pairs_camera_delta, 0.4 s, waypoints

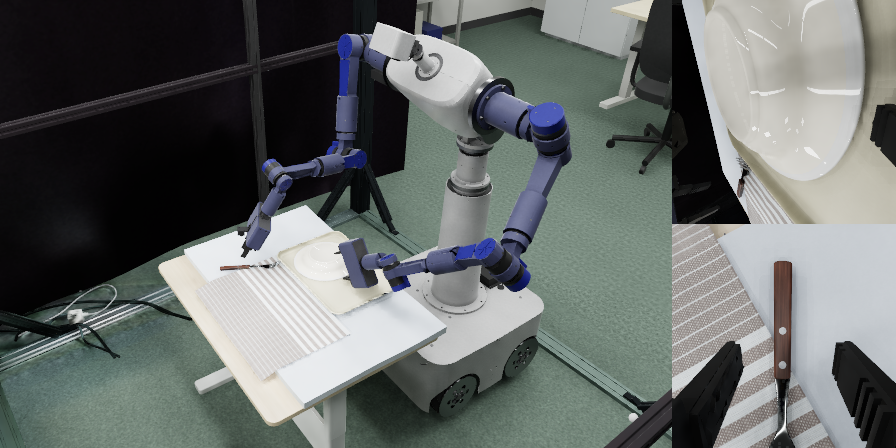R -299 85 2049, -50 74 45, -8 -55 83, 41. L 21 133 2011, -45 11 89, 33 94 5, 79. Camera 1302, 0 -83 -56

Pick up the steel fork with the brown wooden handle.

R: position x=+1 y=+4 z=+3 rotation rx=+0.0 ry=-0.3 rz=+0.2 grip=-1 | L: position x=+0 y=+2 z=-4 rotation rx=-0.4 ry=+0.1 rz=+0.2 grip=-1
